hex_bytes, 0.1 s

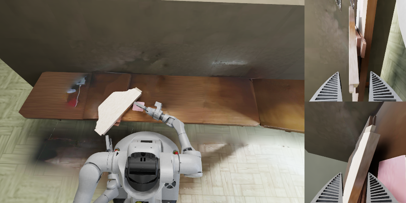R -103 1264 629, -85 14 51, 26 95 17, 58. L -317 1301 341, -25 6 97, 6 100 -4, 71. Camera 1349, 2 89 46, 100 -2 0

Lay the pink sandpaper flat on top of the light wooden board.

8288007F57E07967408078007E481181180880A672
